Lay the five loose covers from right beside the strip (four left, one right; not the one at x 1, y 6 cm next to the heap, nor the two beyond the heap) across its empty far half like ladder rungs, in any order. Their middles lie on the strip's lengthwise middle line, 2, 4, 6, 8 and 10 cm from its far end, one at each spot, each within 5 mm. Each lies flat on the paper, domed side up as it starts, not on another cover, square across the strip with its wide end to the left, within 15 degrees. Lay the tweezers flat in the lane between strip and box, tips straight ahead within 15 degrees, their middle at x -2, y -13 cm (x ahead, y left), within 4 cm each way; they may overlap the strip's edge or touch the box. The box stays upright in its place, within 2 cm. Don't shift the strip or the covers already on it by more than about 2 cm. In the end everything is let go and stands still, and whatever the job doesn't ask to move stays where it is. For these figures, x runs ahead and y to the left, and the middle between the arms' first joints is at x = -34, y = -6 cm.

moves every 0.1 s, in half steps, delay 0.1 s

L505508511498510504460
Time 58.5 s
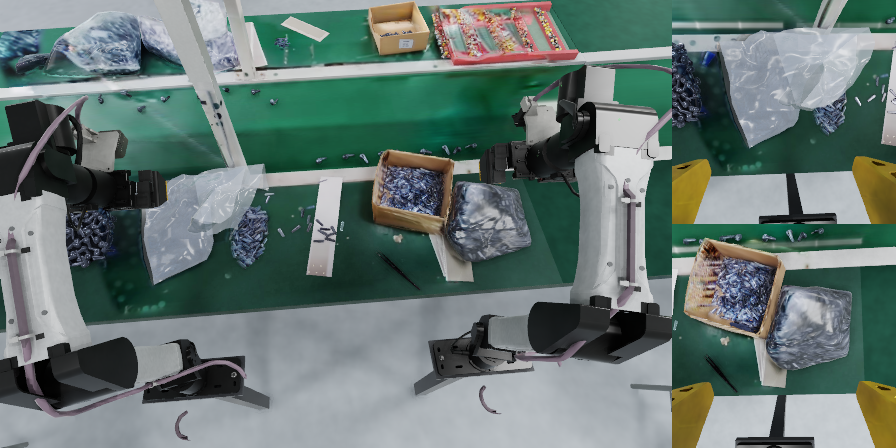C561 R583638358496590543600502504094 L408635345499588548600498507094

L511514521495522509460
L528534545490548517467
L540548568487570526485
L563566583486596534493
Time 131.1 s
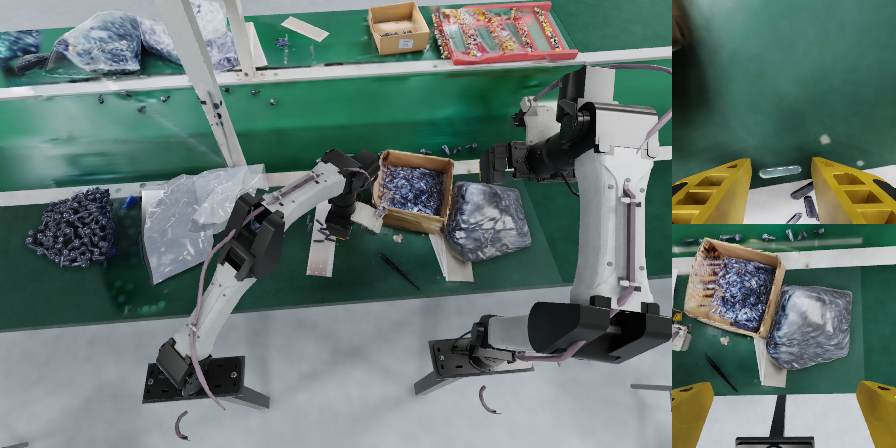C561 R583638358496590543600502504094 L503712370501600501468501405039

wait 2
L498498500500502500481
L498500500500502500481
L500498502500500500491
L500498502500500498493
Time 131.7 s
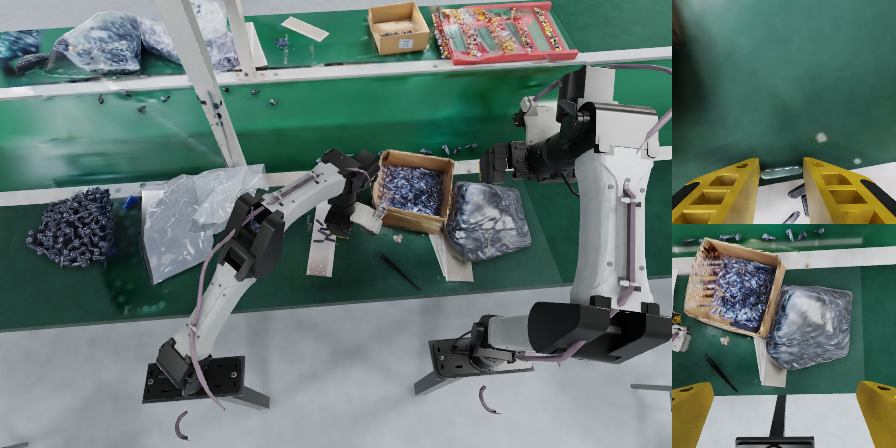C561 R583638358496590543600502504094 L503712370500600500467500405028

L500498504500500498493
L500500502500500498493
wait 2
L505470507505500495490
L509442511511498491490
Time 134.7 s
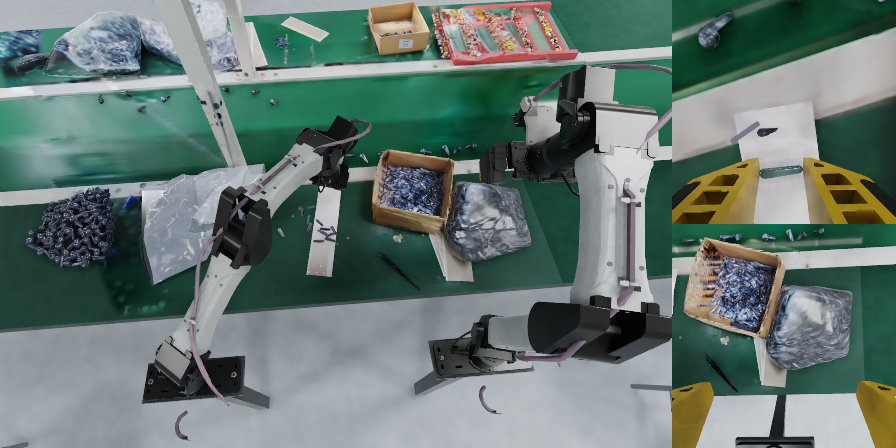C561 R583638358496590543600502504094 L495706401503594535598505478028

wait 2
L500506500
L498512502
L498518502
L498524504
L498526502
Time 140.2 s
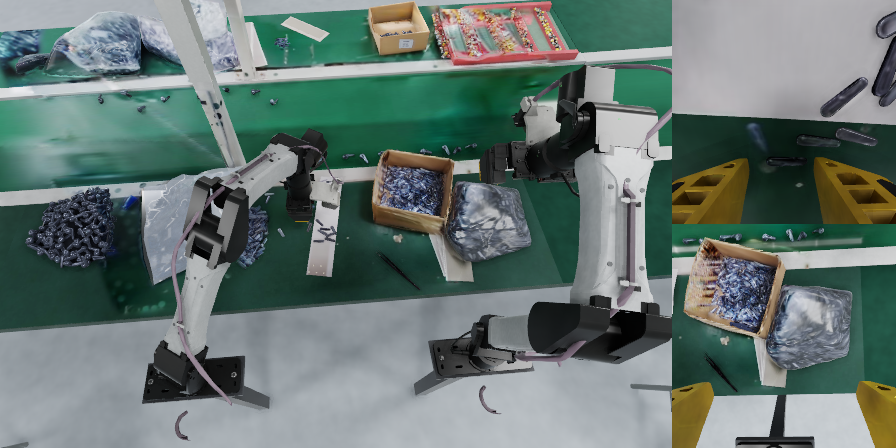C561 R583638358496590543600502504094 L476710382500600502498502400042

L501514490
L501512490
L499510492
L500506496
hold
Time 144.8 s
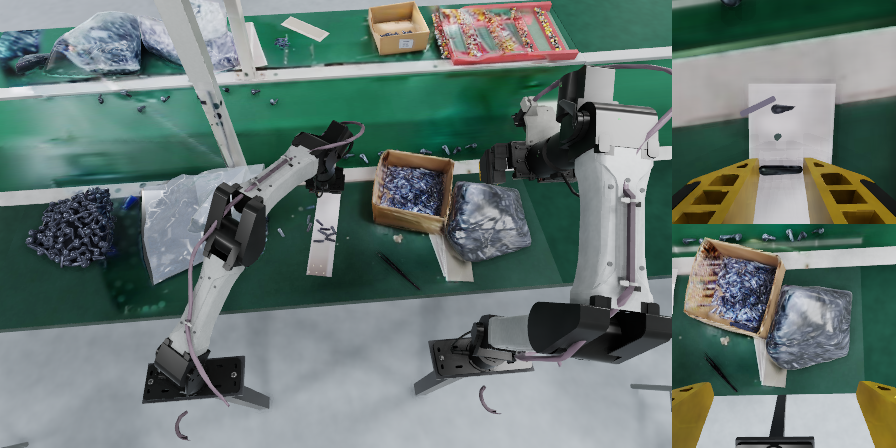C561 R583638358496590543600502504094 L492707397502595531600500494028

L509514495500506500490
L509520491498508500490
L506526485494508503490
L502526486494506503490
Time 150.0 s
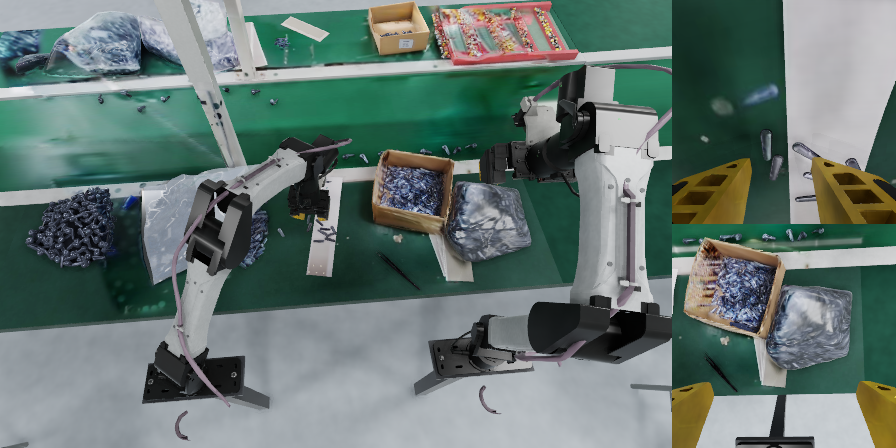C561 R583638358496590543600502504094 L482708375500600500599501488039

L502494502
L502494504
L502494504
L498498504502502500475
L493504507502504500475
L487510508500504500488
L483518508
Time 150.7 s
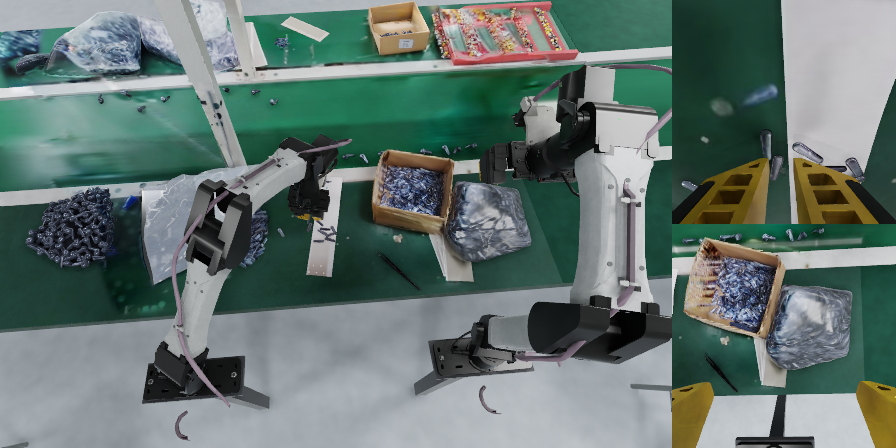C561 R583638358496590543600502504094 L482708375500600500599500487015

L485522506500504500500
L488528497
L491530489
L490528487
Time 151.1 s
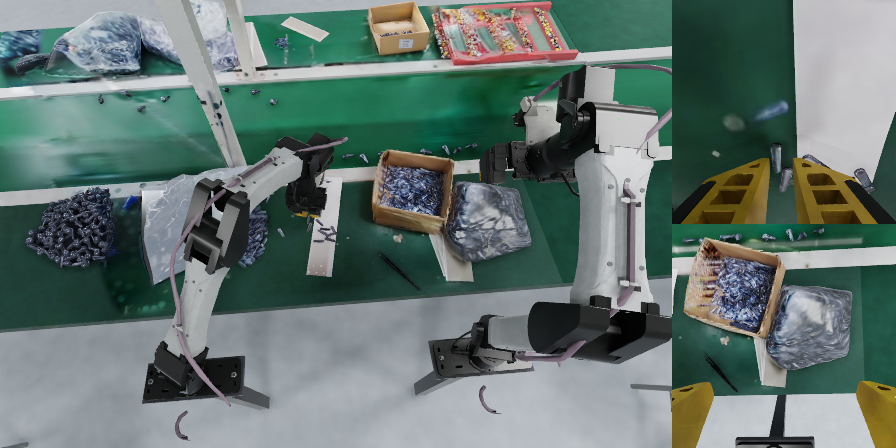C561 R583638358496590543600502504094 L481709377501600503599499486014

L493524489
L493522489
L493520489
L493520489
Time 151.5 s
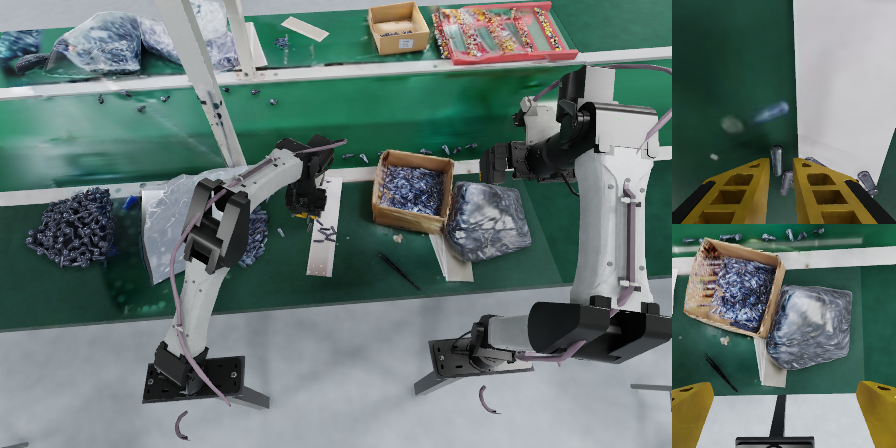C561 R583638358496590543600502504094 L481710377501600503599500485014

L493520489
L493514493
L496510497
L498508498
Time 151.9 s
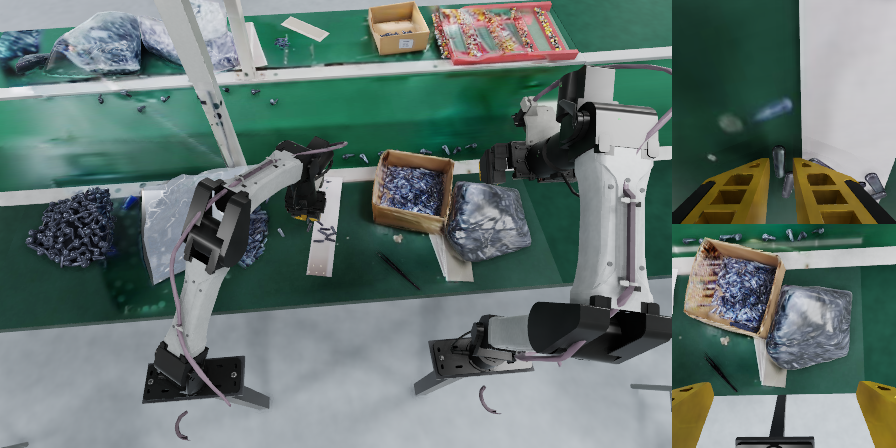C561 R583638358496590543600502504094 L480711376500600501599500485014

L498508498
L500506498
L500506498
L500506498
L500504498
L500504498
L500504498
L500504498
L500504498
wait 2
L500502500500500500486
L500502500500500500486
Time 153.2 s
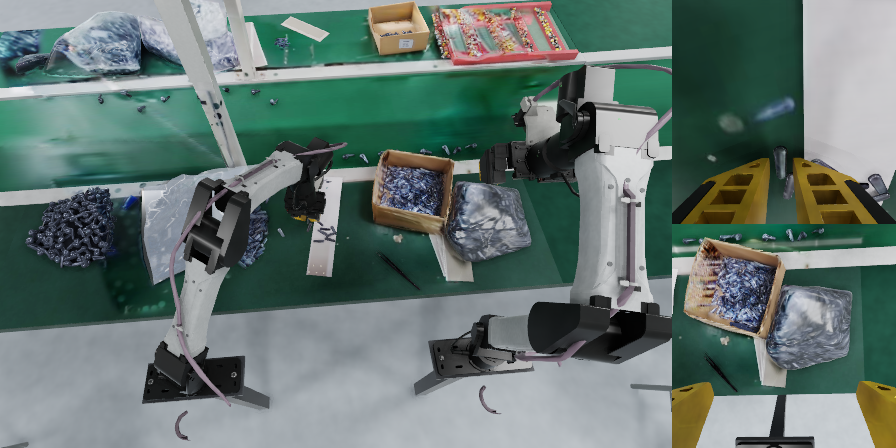C561 R583638358496590543600502504094 L480712376500600501599500485010

L500502500500500500495
L500504498
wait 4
L503472506506500497500
L507444511511500493500
L510424517517492490500
L515406522521486487500
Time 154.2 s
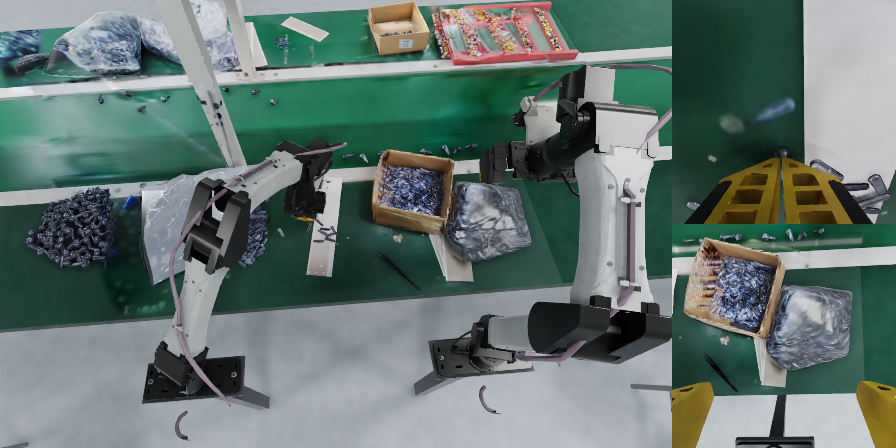C561 R583638358496590543600502504094 L480711376500600501599500485000

L522408534522450485500
L529416543520418483500
L537430552518384482500
L539440556517364478500
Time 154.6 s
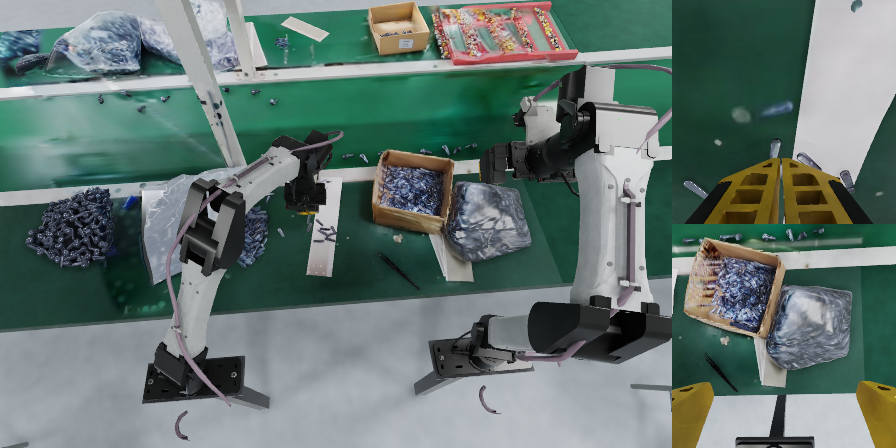C561 R583638358496590543600502504094 L482705379504600508600496508000

L538464550511352476500
L535486540505346477500
L533498538504350479500
L530502535504356479500
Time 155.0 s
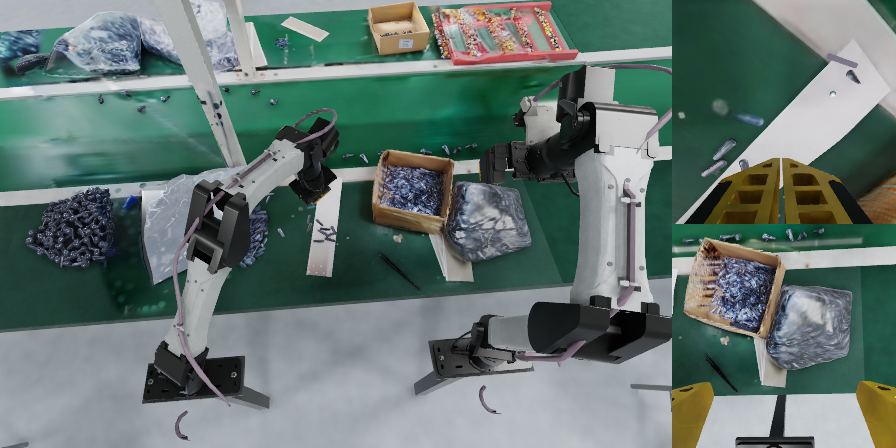C561 R583638358496590543600502504094 L488702387506599515571485569000

L524508533506380483500
L518514528506402487500
L513510523507436493500
L511504521510460497500
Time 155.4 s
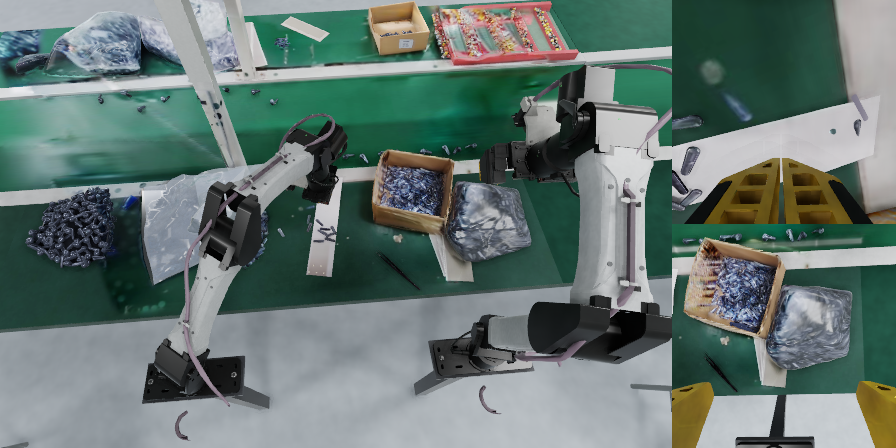C561 R583638358496590543600502504094 L491707390503599516522484596000

L510490519510478499500
L510482515510488501500
L507482511508492501500
L509480511508494501500
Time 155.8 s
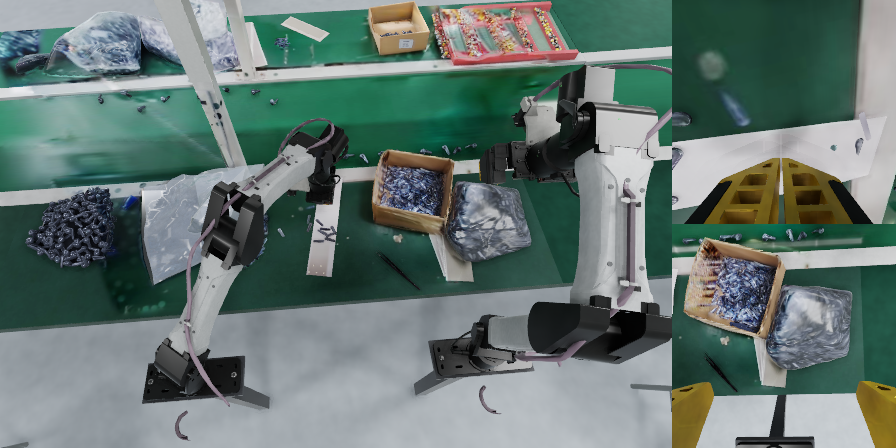C561 R583638358496590543600502504094 L491709391503599517511483598000

L509480511508496501500
L509480511508496501500
L507484509508498501500
L503490506
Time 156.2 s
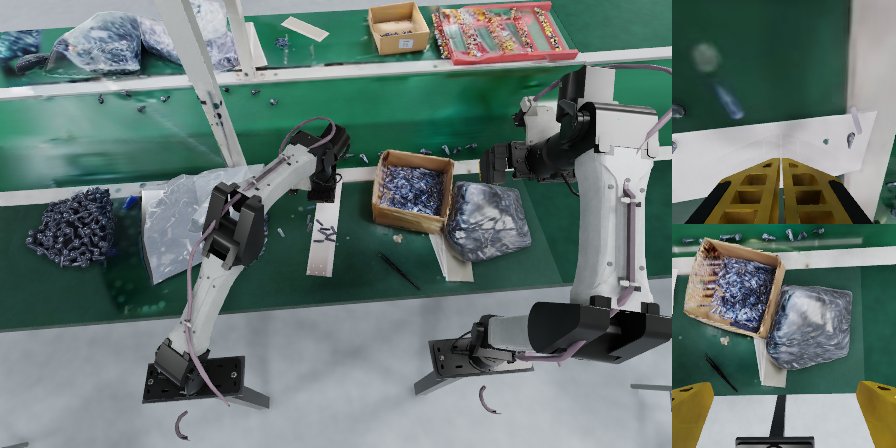C561 R583638358496590543600502504094 L492708392503598519510481598000

L498494504
L498494504
L500494502
L502494502
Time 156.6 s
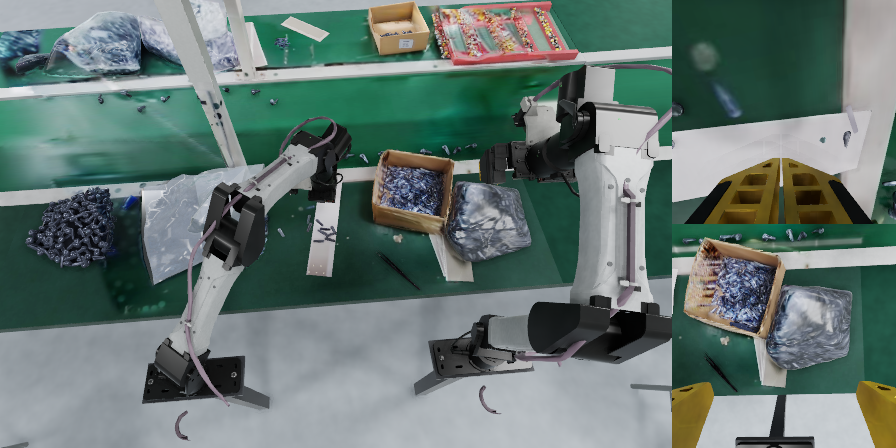C561 R583638358496590543600502504094 L492708392501598520509480597000

L500496500
L500496500
L500496500
L500496498
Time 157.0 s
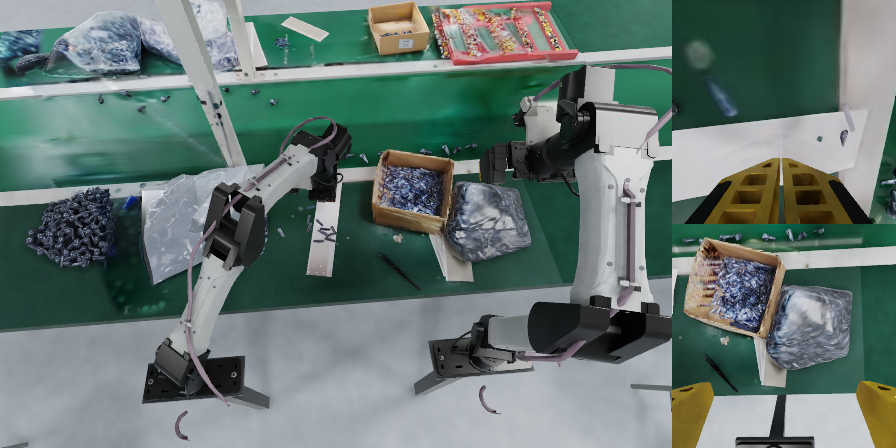C561 R583638358496590543600502504094 L492707392502598521509479597000

L500496498
L500496498
L500496498
L500496498
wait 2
L500480502502500498540
L502462504505500495540
L502452504508510497524
L500444504508522499500
L496452497507550507500
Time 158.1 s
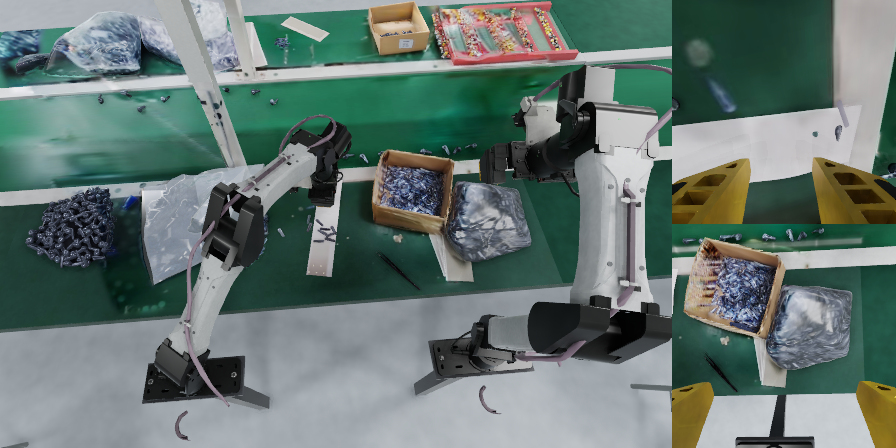C561 R583638358496590543600502504094 L492705393503597523510477597041

L491468493504574516500
L482482486501602526500
L478488483500622530500
L475490479500642532500
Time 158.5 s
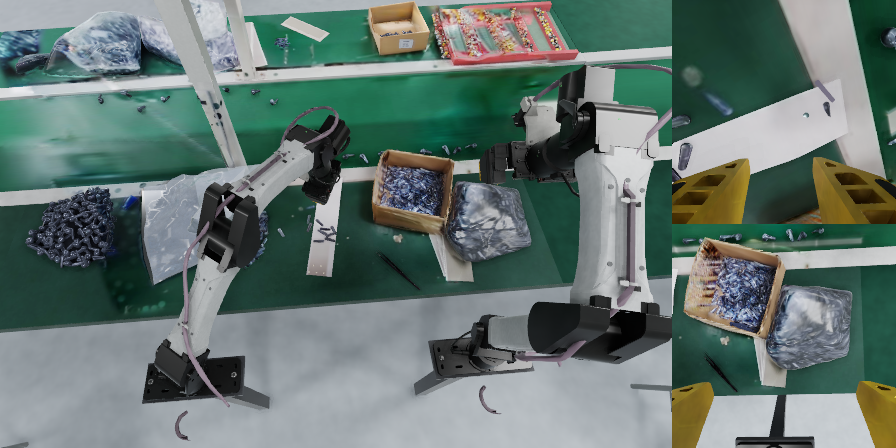C561 R583638358496590543600502504094 L492701391503597523544478587041

L477486477500654532500
L475486479500660532500
L472486481500662530500
L469488480499664528500
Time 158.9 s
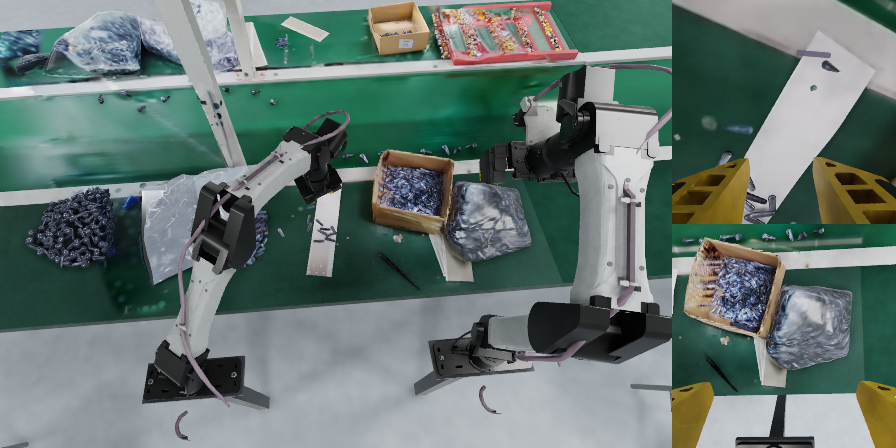C561 R583638358496590543600502504094 L489701387503598519593491535041

L469490480497664527500
L471490479497666525500
L473490479497666523500
L475490479496662519500
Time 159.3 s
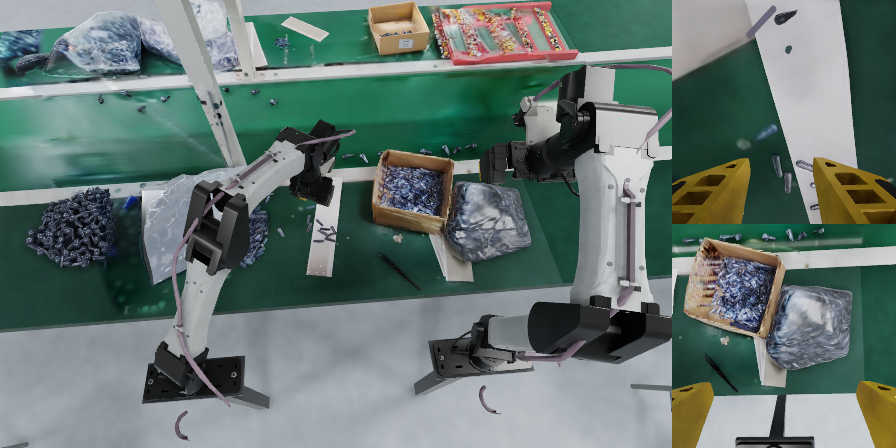C561 R583638358496590543600502504094 L484701383501599514591505458041

L477490479498658516500
L477490481497646512500
L480492482495638509500
L484502486493620507500
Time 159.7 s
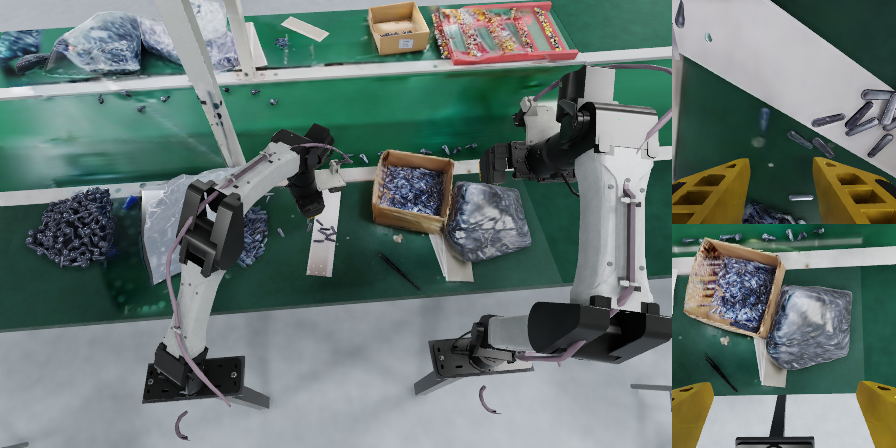C561 R583638358496590543600502504094 L480701380500600510537509408041

L484514482491604505500
L488528481488580503500
L488536483486560502500
L493542489488538497500
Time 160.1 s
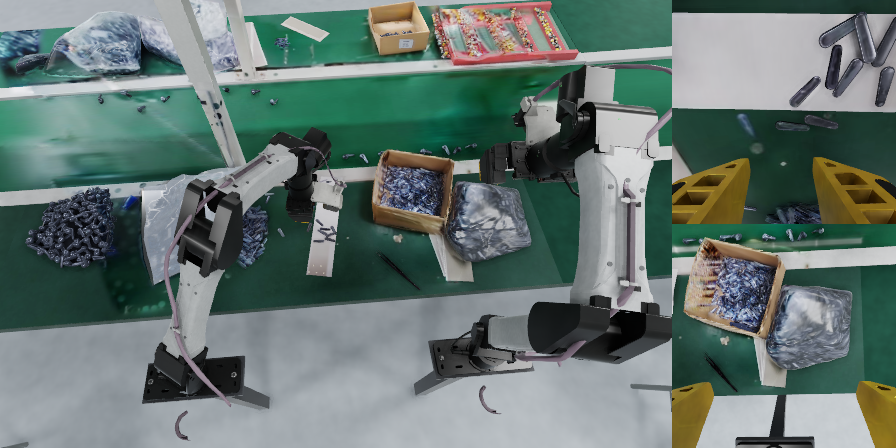C561 R583638358496590543600502504094 L478704378499600505489505401041

L493554491488522497500
L495556493490512497500
L495554493490506497500
L495550491488504497500
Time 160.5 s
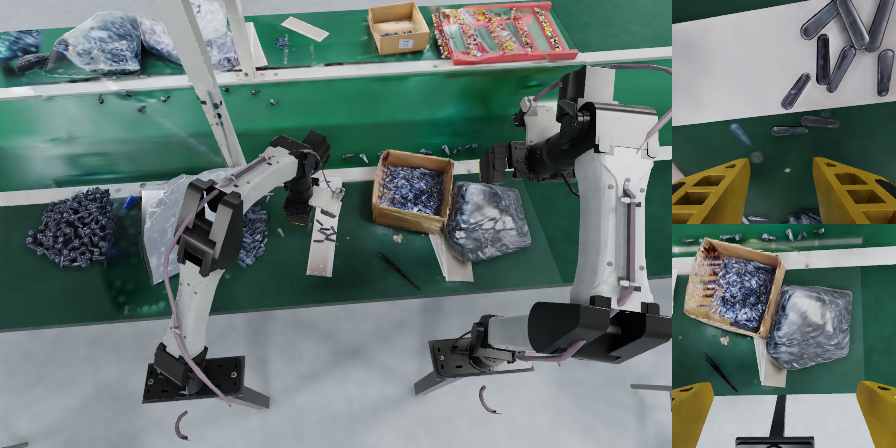C561 R583638358496590543600502504094 L477706378499600505478505403041

L495544491488502497500
L495540493488502497500
L495538493490502497500
L495536493490502497500
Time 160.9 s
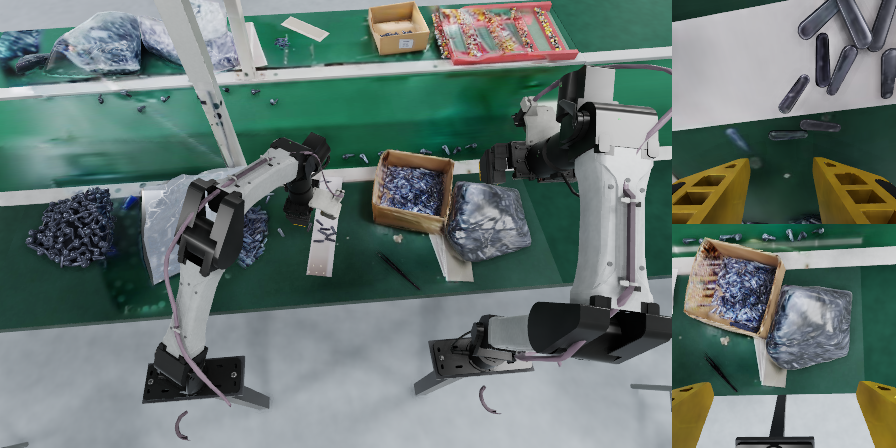C561 R583638358496590543600502504094 L477707378499600505477505403041

L495536493490500497500
L495530493490500499500
L499518494494500499500
L502506498
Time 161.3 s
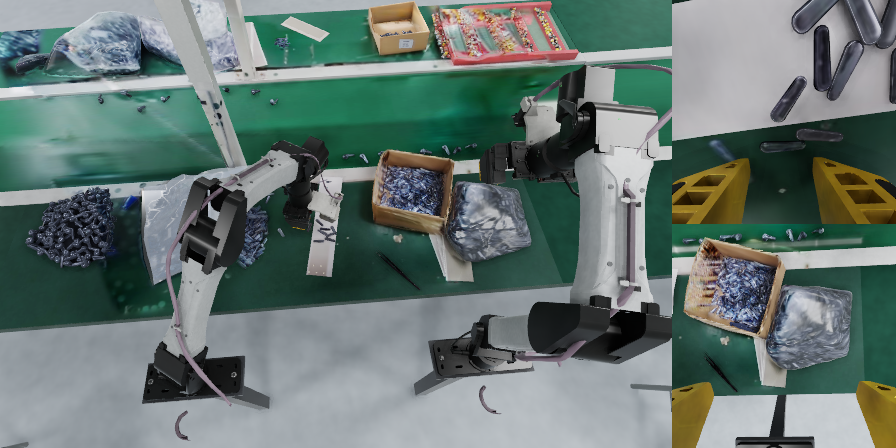C561 R583638358496590543600502504094 L476712377500600501477501403041

hold
hold
hold
hold
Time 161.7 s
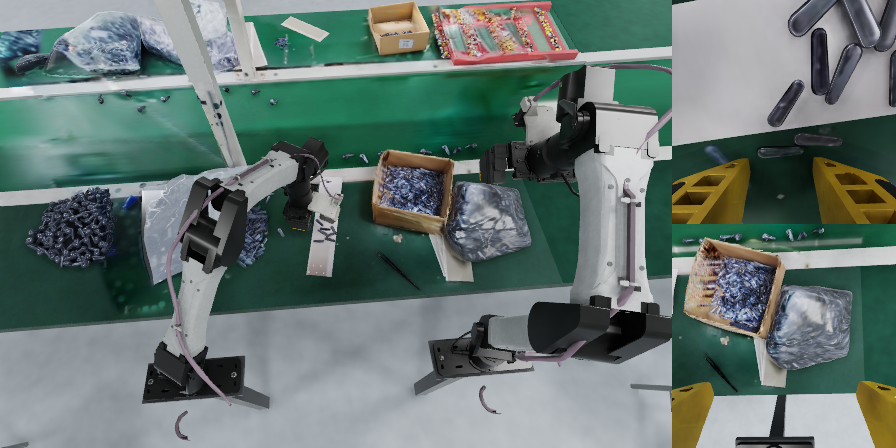C561 R583638358496590543600502504094 L477712377500600500477500403041

hold
L504500500
L506498499
L510498497
L514498496
L514498498
L514498498
L514498498
L514498498
L514498498
L514498498
L512498501
L508498503
L502498504
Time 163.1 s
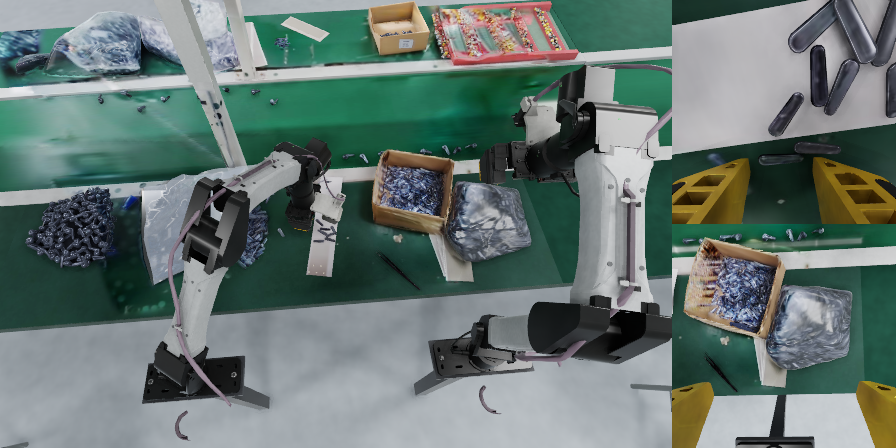C561 R583638358496590543600502504094 L478712377501600500477500403041

hold
hold
hold
L500498502500500500479
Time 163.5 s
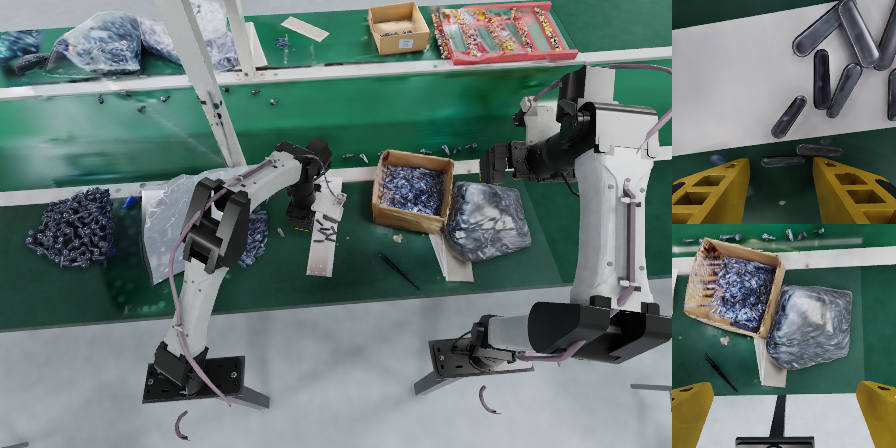C561 R583638358496590543600502504094 L479712377501600500477500403041

L500498502500500500479
L500498502500500500490
L498498500500500500493
L498498500500500500493
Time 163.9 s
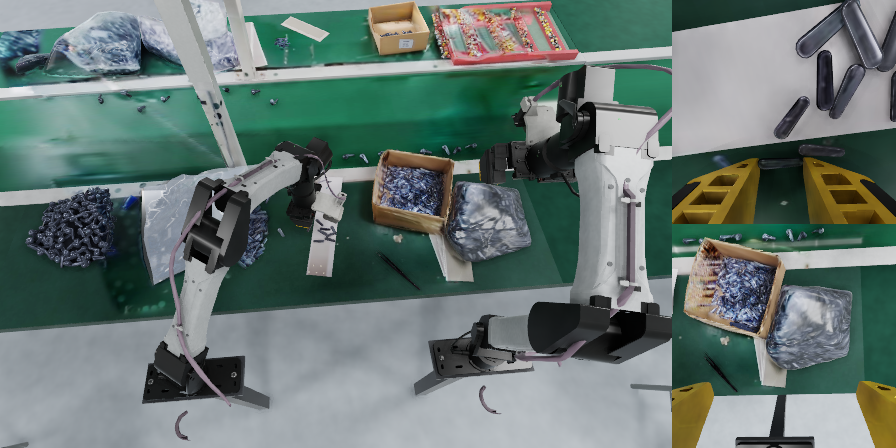C561 R583638358496590543600502504094 L479712377501600500477501403028

L498498500500500500493
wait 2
L503468506507500495490
L505440511513500492490
L510420515519494490490
L513402521523486487490
L520408528526452485490
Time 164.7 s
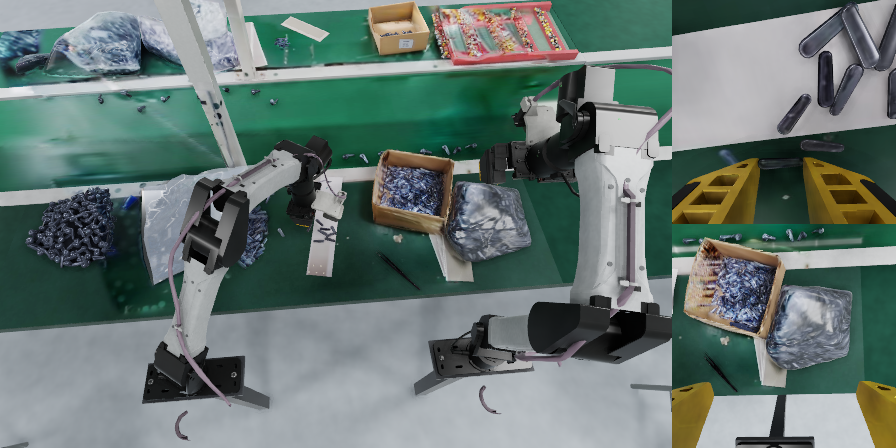C561 R583638358496590543600502504094 L479709378502600503478503402028

L524426531524420483490
L531446537524386479490
L533454540523366473490
L536458544524354467490
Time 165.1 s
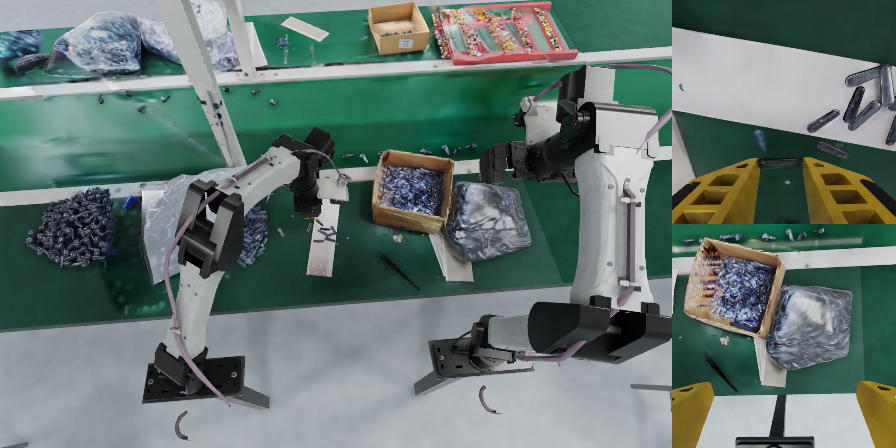C561 R583638358496590543600502504094 L483704381505599513516512402028

L531462543522348463490
L527476539519352461490
L525490537515358462490
L518508532512382468490
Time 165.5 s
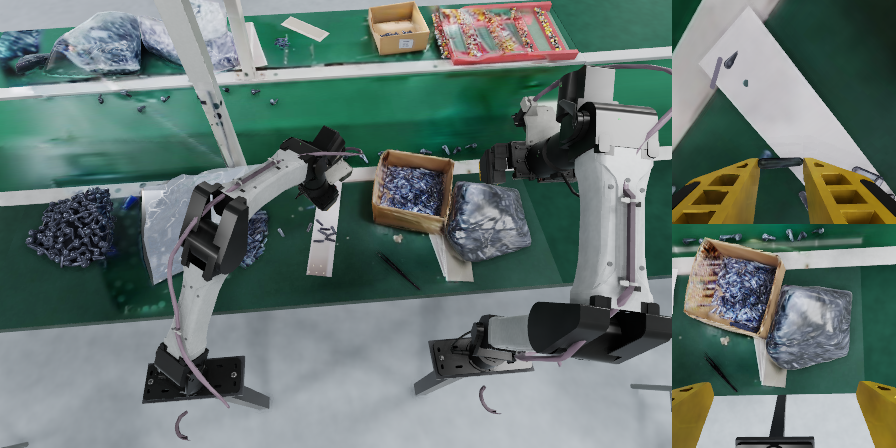C561 R583638358496590543600502504094 L490702386507596527577512438028

L513526527509404475490
L504530520506436485490
L500524514505460491490
L495512511506478497490
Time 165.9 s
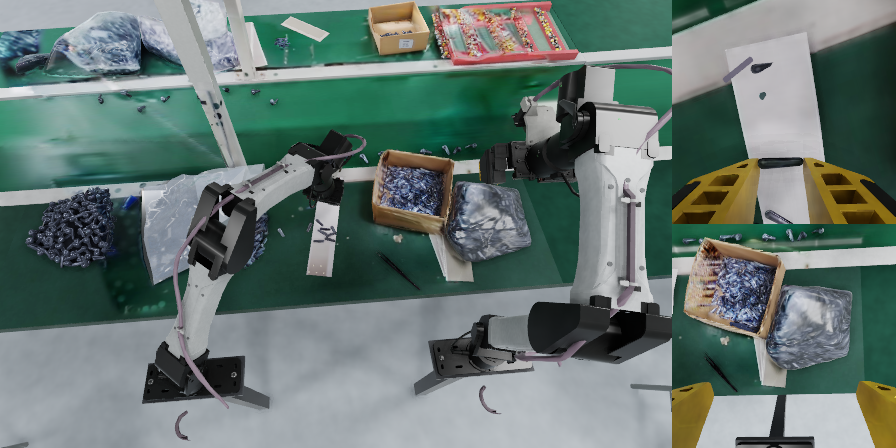C561 R583638358496590543600502504094 L493706389506594532597502477028

L495506509504488502490
L492506503502494504490
L492506503502496504490
L493504505504498503490
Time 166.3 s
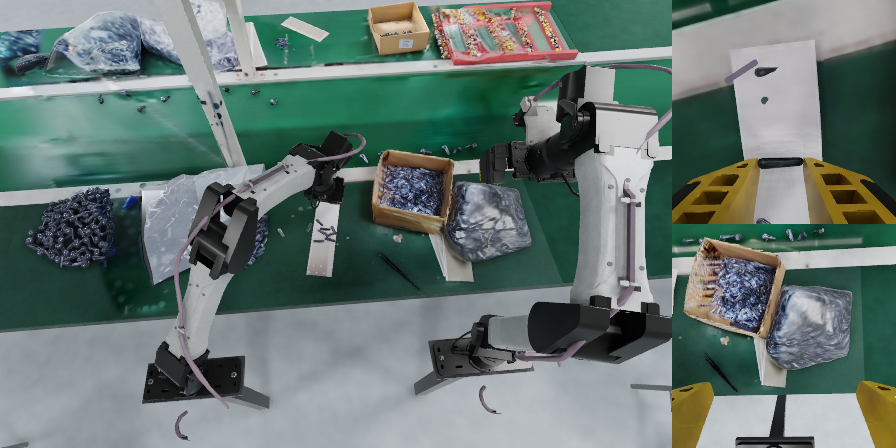C561 R583638358496590543600502504094 L493706390506594533599500483028

L492504503505498505490
L492504501
L494506499
L496506497
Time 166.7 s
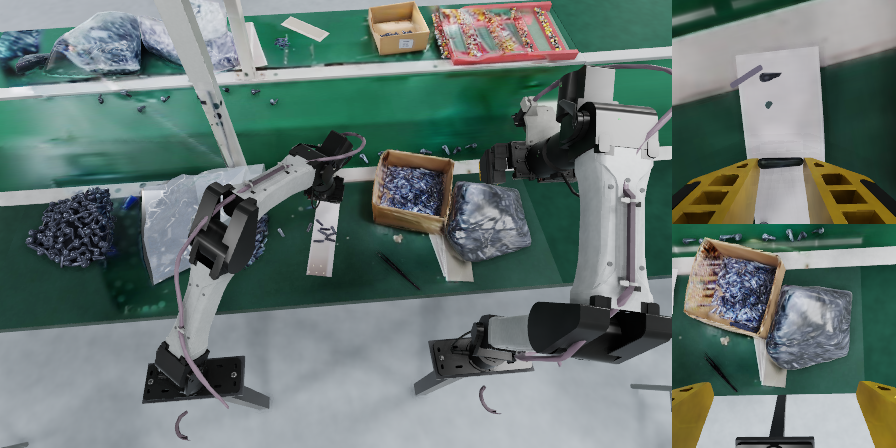C561 R583638358496590543600502504094 L493706391504594535599501484028

L498504496
L500502496
hold
hold
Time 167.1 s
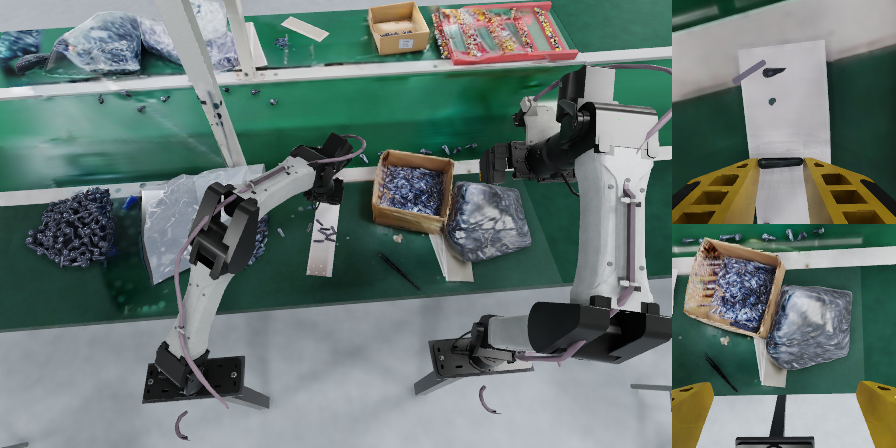C561 R583638358496590543600502504094 L492707390503594535599503484028

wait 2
L502502500500498498490
L506506499
L508512499498498496490
L508518499
L506522497
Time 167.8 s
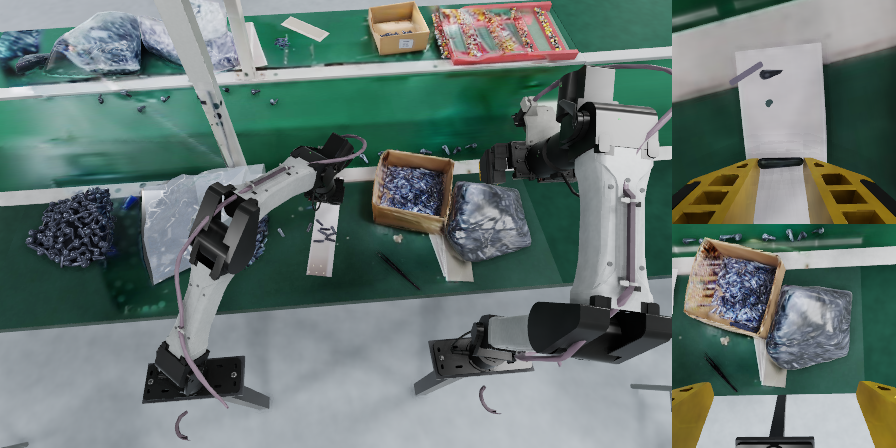C561 R583638358496590543600502504094 L493707391504593536599502485028

L506524497
L503520496
L503518494
L503516496
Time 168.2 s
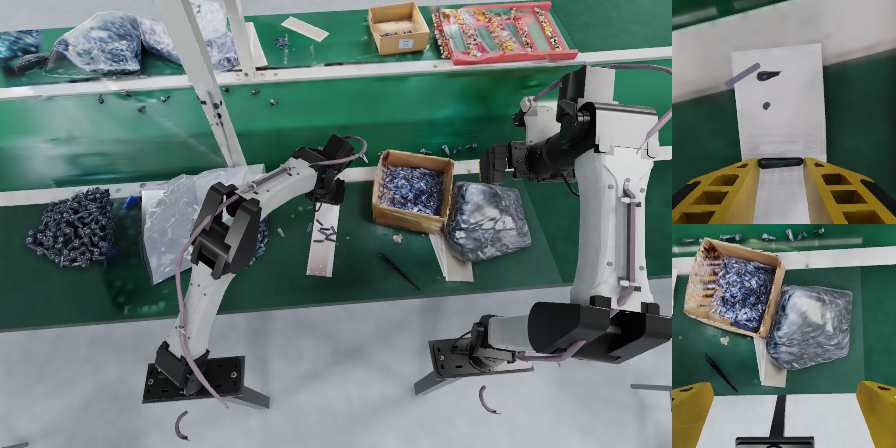C561 R583638358496590543600502504094 L493708391504593536599502485028

L503514494
L503514496
L502512496
L503508496
